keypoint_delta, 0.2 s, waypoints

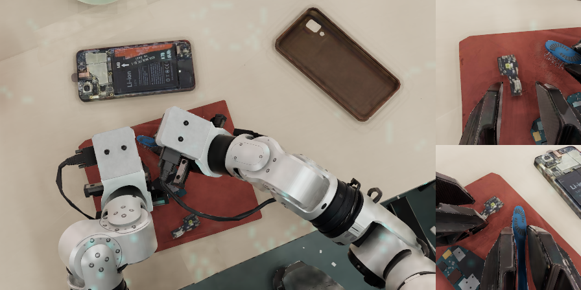R -78 898 245, -79 54 27, 33 1 94, 11. L -119 905 212, -10 78 61, 98 -2 19, 26. Camera 933, 0 97 26, 100 0 0

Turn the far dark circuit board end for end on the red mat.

R500500500504500511496500489 L513501504451498501467497482
